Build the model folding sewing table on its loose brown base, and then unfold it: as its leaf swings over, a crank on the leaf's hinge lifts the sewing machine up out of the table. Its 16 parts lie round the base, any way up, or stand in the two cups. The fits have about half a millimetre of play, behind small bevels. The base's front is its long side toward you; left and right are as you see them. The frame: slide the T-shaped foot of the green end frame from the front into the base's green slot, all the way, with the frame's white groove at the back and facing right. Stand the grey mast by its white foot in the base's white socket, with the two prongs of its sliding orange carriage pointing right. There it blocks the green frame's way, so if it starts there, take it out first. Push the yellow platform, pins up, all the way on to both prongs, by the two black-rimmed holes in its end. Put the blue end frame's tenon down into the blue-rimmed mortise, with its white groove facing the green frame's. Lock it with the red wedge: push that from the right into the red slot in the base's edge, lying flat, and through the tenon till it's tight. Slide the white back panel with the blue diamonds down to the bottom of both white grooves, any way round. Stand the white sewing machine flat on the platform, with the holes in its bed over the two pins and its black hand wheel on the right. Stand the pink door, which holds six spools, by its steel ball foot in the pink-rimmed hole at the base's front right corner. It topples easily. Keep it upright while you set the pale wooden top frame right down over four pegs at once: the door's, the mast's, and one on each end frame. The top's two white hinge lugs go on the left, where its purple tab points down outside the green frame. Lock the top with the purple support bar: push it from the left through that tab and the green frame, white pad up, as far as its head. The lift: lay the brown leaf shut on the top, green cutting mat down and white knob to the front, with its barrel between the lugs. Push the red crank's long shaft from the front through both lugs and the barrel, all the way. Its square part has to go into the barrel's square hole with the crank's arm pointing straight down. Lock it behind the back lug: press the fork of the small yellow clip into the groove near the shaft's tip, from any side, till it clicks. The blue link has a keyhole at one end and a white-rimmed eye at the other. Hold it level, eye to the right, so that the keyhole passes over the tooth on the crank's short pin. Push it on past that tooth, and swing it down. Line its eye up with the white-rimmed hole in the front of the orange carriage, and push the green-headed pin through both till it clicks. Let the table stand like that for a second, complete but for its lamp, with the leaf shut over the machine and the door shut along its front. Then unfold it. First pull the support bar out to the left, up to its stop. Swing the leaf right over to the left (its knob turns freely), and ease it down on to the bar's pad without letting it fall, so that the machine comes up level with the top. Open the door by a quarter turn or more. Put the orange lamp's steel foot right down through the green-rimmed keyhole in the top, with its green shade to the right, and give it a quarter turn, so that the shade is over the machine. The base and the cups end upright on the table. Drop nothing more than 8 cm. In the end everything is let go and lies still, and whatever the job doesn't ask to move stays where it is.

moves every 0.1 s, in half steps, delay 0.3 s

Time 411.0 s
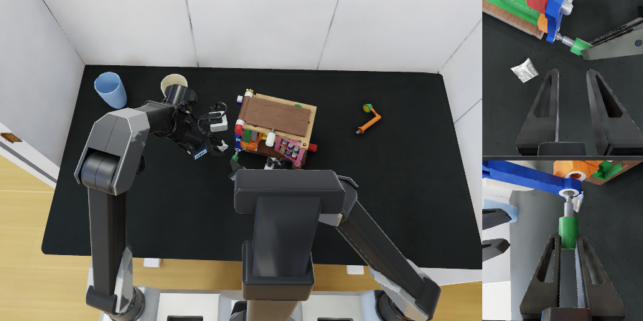C567 R492727347459536584547587485015 L484715351562578503519489402027

R507498499
R513498500
R513498500
R516498500502500496490
R517498499
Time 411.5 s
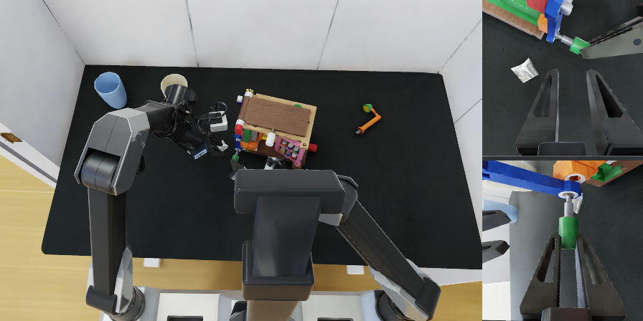C567 R492727347459536584547587485015 L484715351562578503519489402027

R513498500
R508498501
R505498503
R504498502
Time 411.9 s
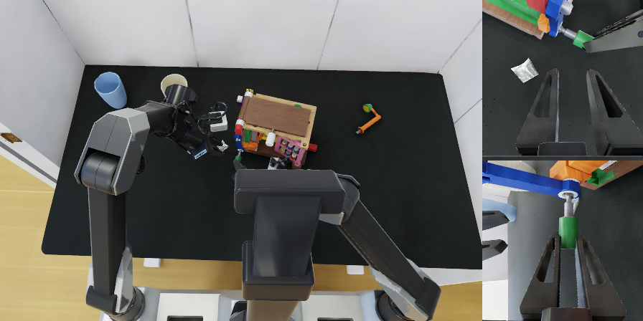C567 R494727346459536583548586486015 L484715351562578503519489402027

R504498502
R504498502
R503498503
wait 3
R502500506
R503500510
R504500512
R503500510
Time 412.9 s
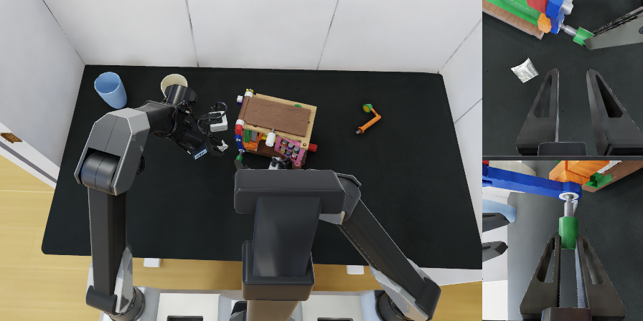C567 R495727347459536584549586486015 L484715351562578503519489402027

R502500506
hold
hold
hold
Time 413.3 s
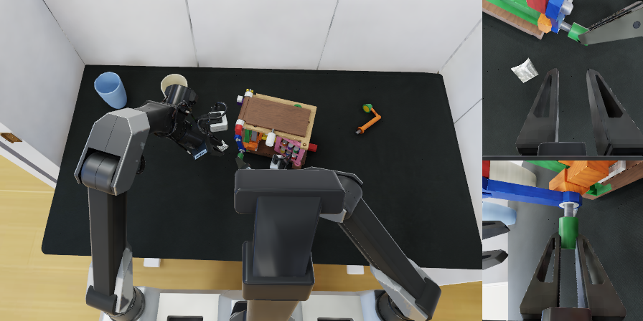C567 R496727348459536584548586486015 L484715351562578503519489402027

R501502507
R502502512
R504500515
R505500516
R503500510
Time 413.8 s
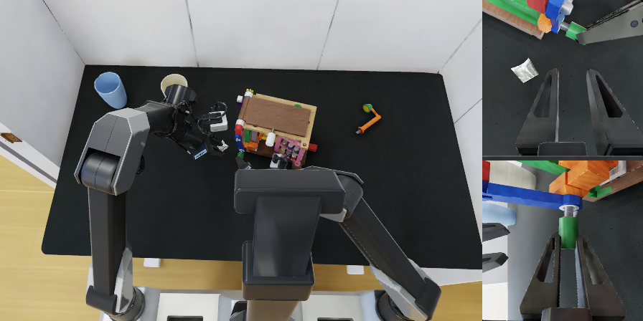C567 R496727350459536584549586486015 L484715351562578503519489402027

R501502504
hold
hold
hold
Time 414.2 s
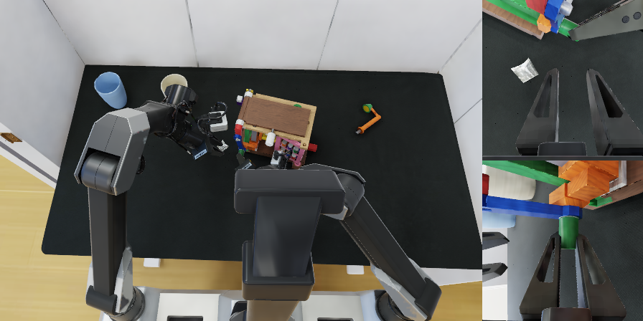C567 R496727351459536583549586486015 L484715351562578503519489402027

hold
R501500502501502502514
R503498503501502502514
R501498502500500500511
R496500495
R496500495
R496502495
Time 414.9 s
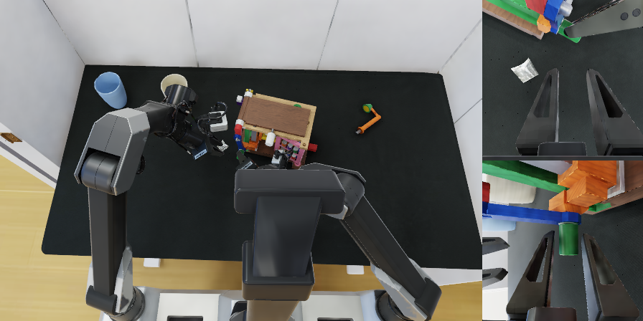C567 R497727352460536584548586486028 L484715351562578503519489402027

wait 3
R504496489
R507490477
R509486472
R508484475
R509488480
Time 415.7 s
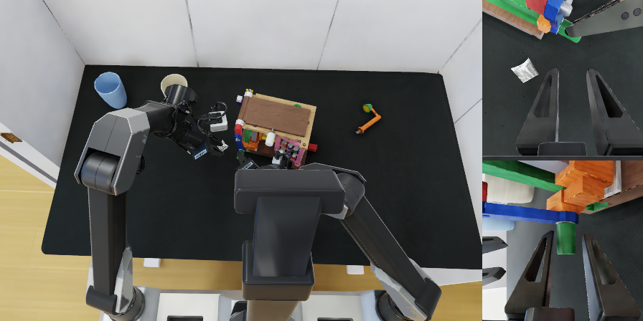C567 R498726350460537584549586486028 L484715351562578503519489402027

R506490482
R504494489
R502494490
R506492488
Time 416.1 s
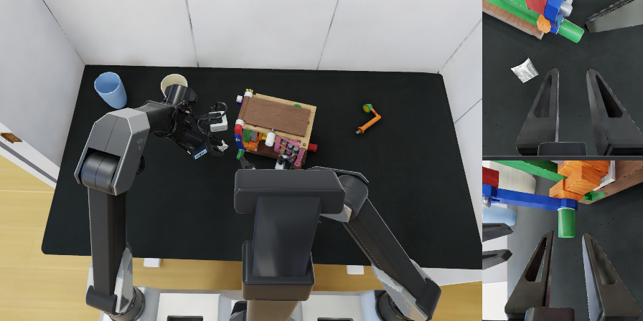C567 R499725346460537584550586486028 L484715351562578503519489402027

R506490485
R506490488
R502494493
R500496497
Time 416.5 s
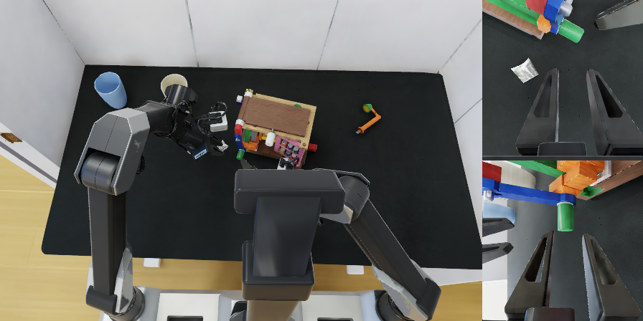C567 R500724344460537584550586486028 L484715351562578503519489402027

hold
hold
hold
hold
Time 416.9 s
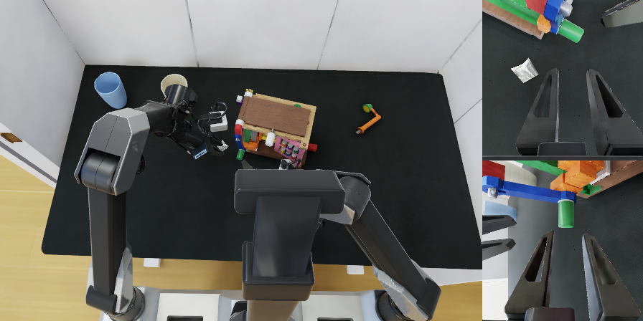C567 R501723343460537584549586486028 L484715351562578503519489402027

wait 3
R500502500502498490540 L497484515504500499500
R500502503504494479540 L494470531510500500500
R507478499508488465540 L482454553517498499500
R516450497512486457533 L473446565520498502500
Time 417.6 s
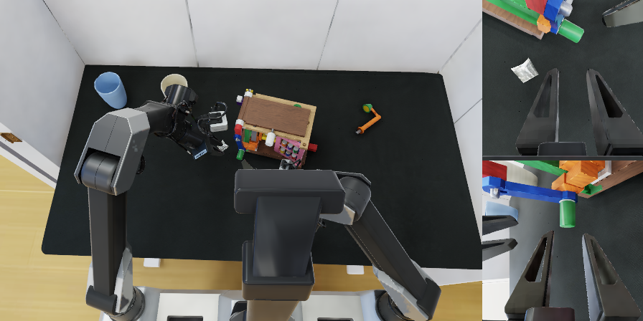C567 R501723343460538584553584487052 L484714353562578505519491402027

R531410485515484455520 L468424572524498504500
R547390472515482452507 L468406572525502506500
R557400459511478450500 L498394532521508504500
R561420451507476445500 L529390497517510502500
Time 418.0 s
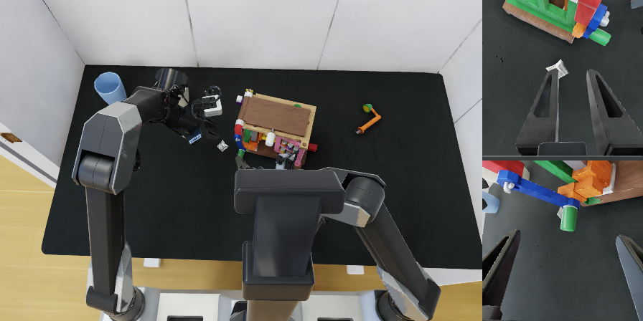C567 R504716342464543583575566499094 L479703363562577514520503402027

R552462456503474441500 L568412453507512497500
R535488464502474442500 L588428431504512489500
R521514475498474440500 L579460429500506484500
R509524482496474441500 L563478441501498482500
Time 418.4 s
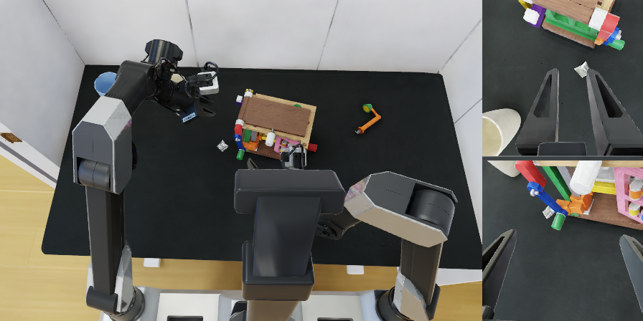C567 R516699334469550581594531517094 L483684365562576520515513402027

R502530490496474441500 L534490462502496483500
R497534493496472441500 L517490476506496485500
R493540495495472440500 L506484488506494488500
R493540498493470441500 L502478490507496489500
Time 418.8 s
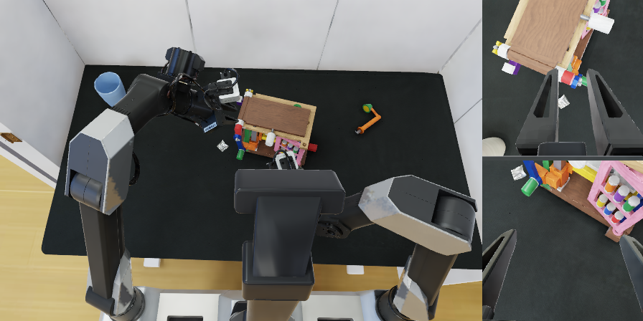C567 R520704329479563575593490534094 L496679355570568520516511402027

R494542502492470442500 L502484493506498495500
R496540508493470444500 L501494494
R496538511492468442500 L502500496
R496536508490468444500
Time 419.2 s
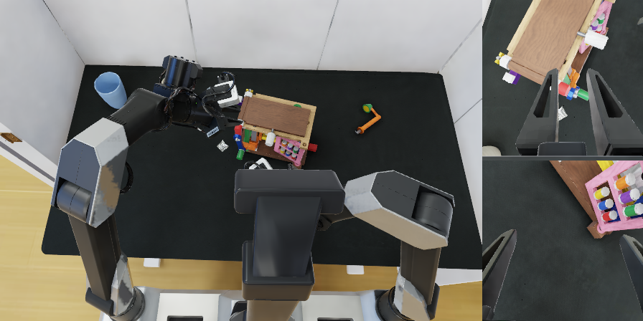C567 R519711329493572569571455554094 L497676354574562525521514403027

R498534510489468445500
R499532511489468445500
R500528516487466446500
R501526517486466447500
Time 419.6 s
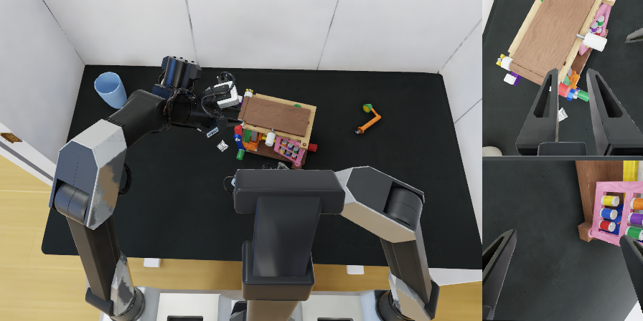C567 R518718330508576565527436572094 L497676354574562525521514403027

R505520519484466449500
R507518518484464449500
R508512519485464450500
R509508521483464450500
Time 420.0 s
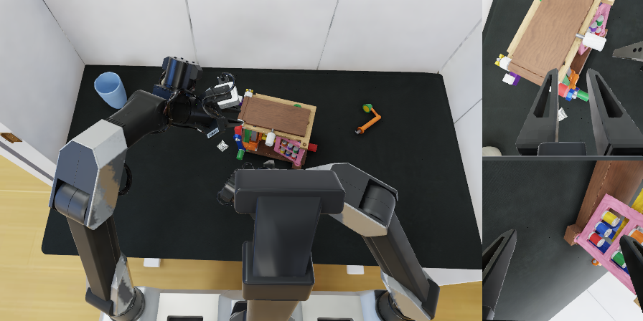C567 R518722332520577561488440579094 L497676353574562525521514403027

R512502524481464451500
R514496527481464451500
R518490529482466455500
R520488531480468459500
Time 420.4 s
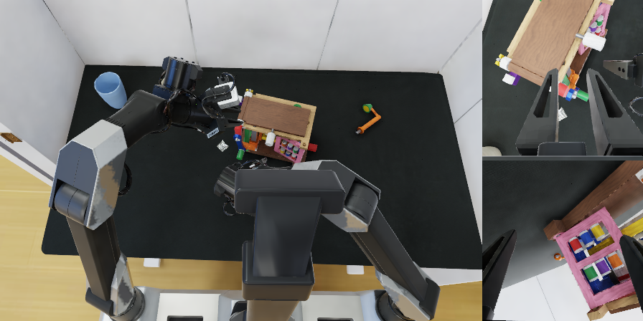C567 R520723336531574559447462575094 L497676353574562525521514403027

R521486532484474467500
R520486531489478473500
R520496525492486481500
R518504522494492489500
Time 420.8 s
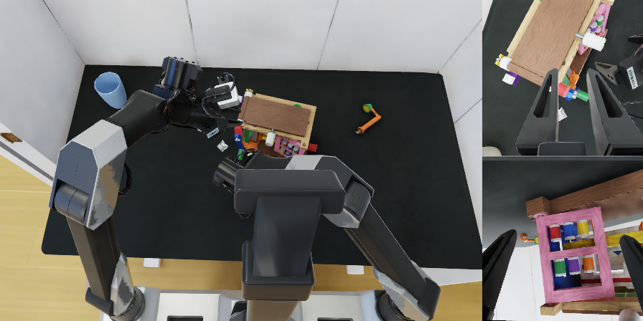C567 R523720342538572559422490562094 L497676353574562525521514403027

R511504514496498495500
R505504506
R504502502
hold
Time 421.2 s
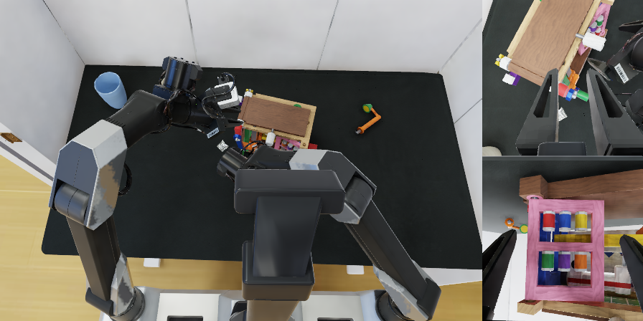C567 R526720346540570559417500556094 L497676353574562525521514403027

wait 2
R505512506500498500500
R510520512
R515524516497498500500
R515524516
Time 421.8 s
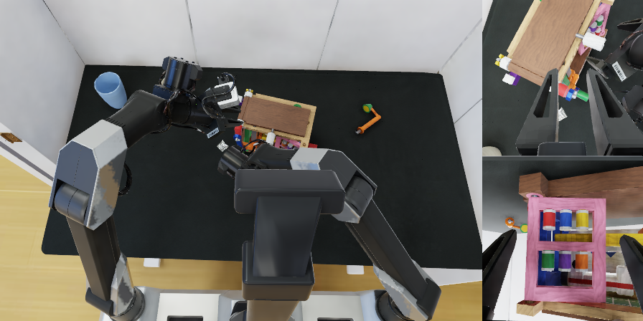C567 R526720347540570559417500556094 L497676353574562525521514403027

R512516511
R508512509
R505512509
R508514509
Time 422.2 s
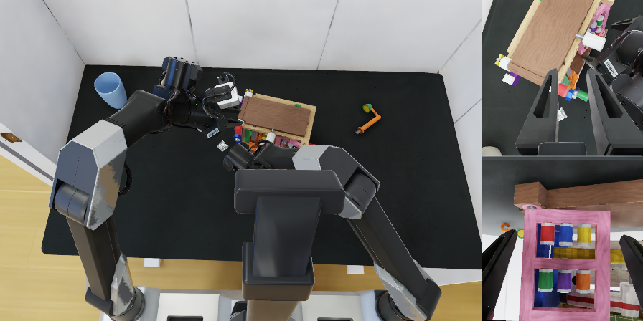C567 R528725350540571559417501555094 L497676353574562525521514403027

R508514509
R504508505
R504510505
R505512506
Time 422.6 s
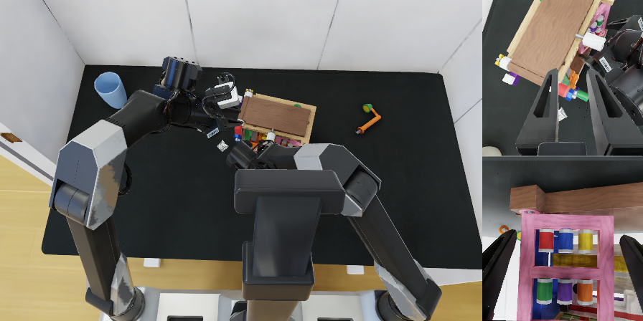C567 R529726351539571559417500555094 L497676353574562525521514403027

R505510506
R504508502
R500504500
hold
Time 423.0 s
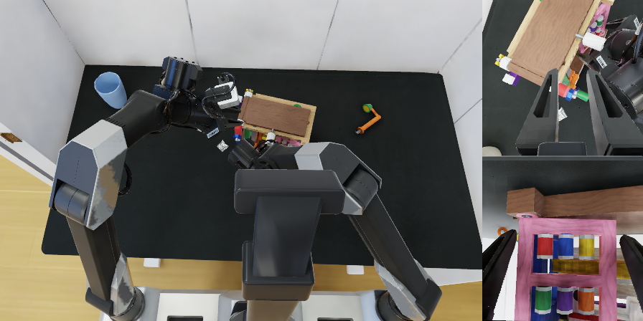C567 R530727353539571559417500555094 L497676353574562525521514403027

hold
hold
R500502500500498500460
R500502500500500500460
R500500500500500500460
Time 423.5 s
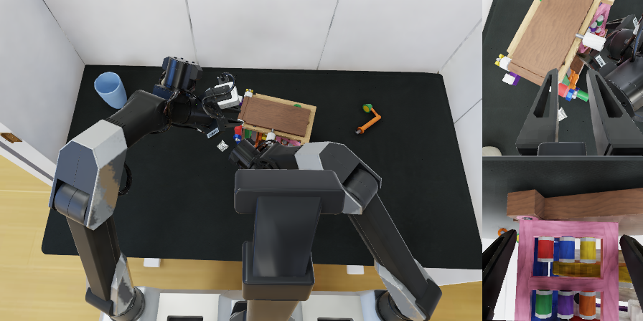C567 R530728353539571559416501555089 L497676353574562525521514403027

R500500500500500500460
R500500500500500500460
R500500500
hold
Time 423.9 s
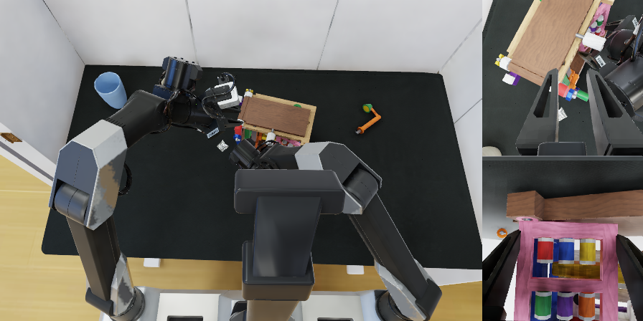C567 R530728352539571559416501555084 L497676353574562525521514403027

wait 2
R497500497500492500490
R494500492500486500490
R494500492501482502490
R494500492501480502490
R497498493501480502490
R497498493501480502490
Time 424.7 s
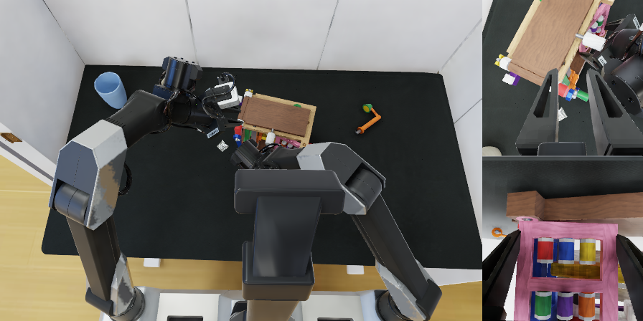C567 R530728352535571562412501548084 L497676353574562525521514403027

R498500494501480502490
R501500494501480502490
R498498494501484502490
R499498496501486502490
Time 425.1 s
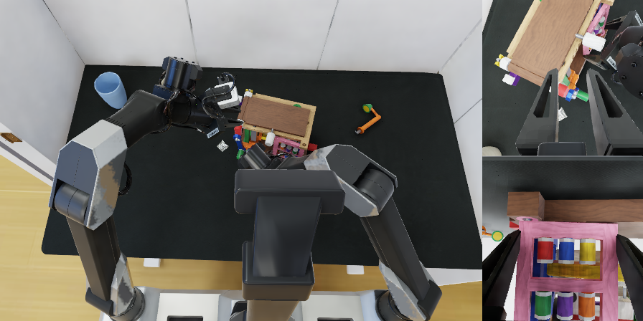C567 R529728351525570566406502534084 L497676353574562525521514403027

R499500496501492502490
hold
hold
hold
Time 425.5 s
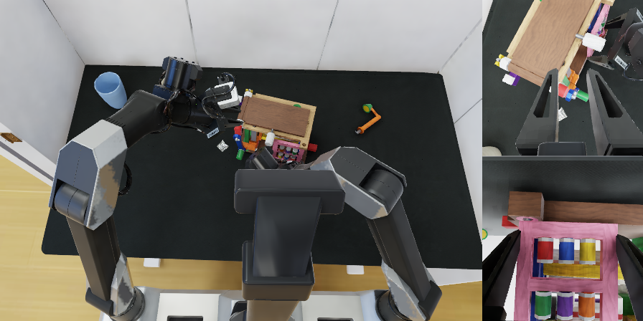C567 R529728350518570569403501525084 L497676353574562525521514403027

R499500498500498500514
R500500500500500500512
R500500500500500500510
hold
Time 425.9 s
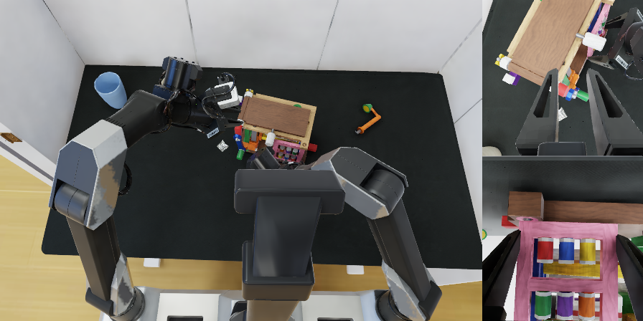C567 R529728350518570569403501524089 L497676353574562525521514403027

hold
hold
hold
hold
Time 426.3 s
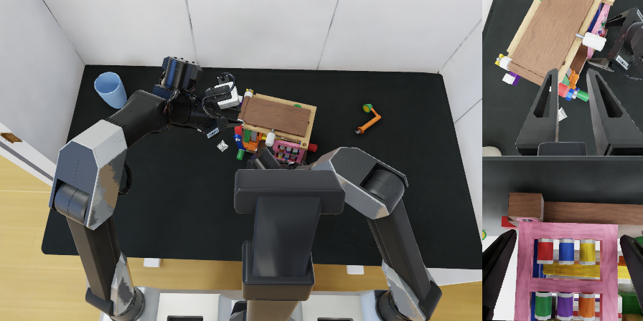C567 R529728350518570569403501524094 L497676353574562525521514403027

hold
R497490490
R492482481
R490474475
R487466472
R490468475
R491472479
R494484489
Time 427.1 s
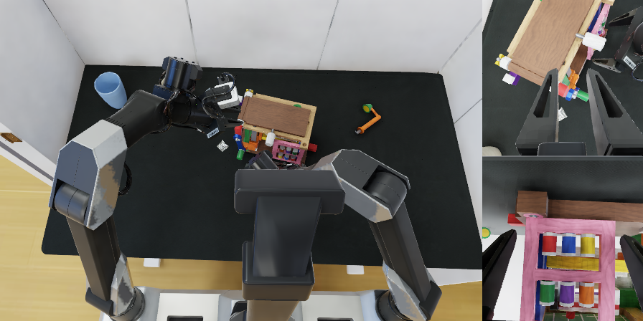C567 R529725345519571568403502525094 L497676353574562525521514403027

R497492497
hold
hold
hold
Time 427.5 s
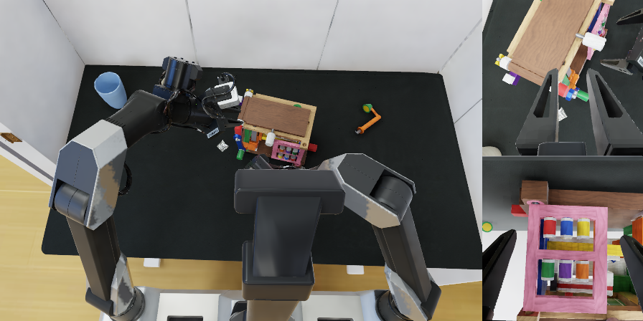C567 R528722343518570569403501524094 L497676353574562525521514403027

hold
hold
hold
hold
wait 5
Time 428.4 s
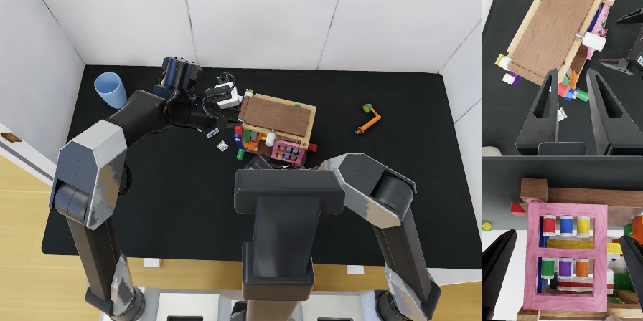C567 R528721343518570569403501525094 L497676353574562525521514403027

hold
hold
hold
hold
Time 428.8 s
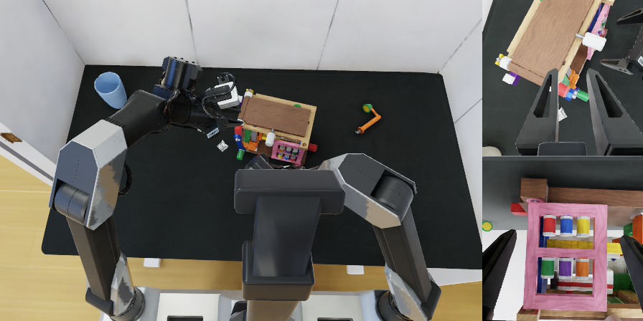C567 R527721343518570569403501525094 L497676353574562525521514403027

hold
hold
L505504519509504495514
L510508541518508491514
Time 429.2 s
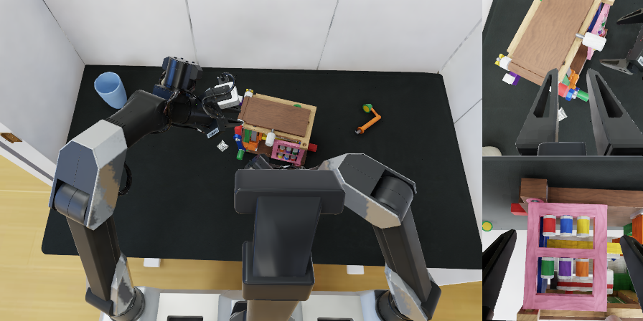C567 R527721343518570569403501525094 L497676353574562525521514403027

L510512564531512488507
L510516576538514487500
L503518583547516485500
L497518585554518484500
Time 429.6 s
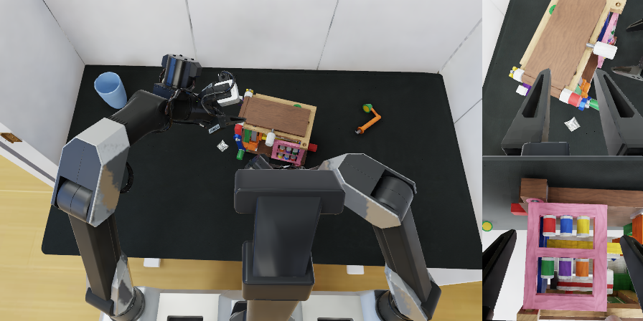C567 R527721343518570569403501525094 L500675362581551530515531406041

L482532576556516486500
L474544570555514489500
L463562553553514493500
L459572541555512494500
